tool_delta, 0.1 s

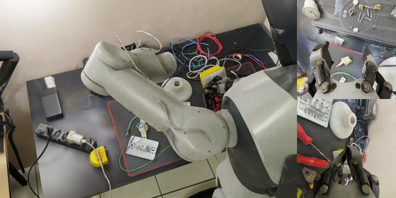R 232 1015 761, -64 60 49, -26 -76 59, 0. L -79 1011 805, -47 78 42, 80 18 57, 72. Camera 1119, 0 82 57, 100 0 0

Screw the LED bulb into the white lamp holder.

R500500500500500500501 L507470511505517497499
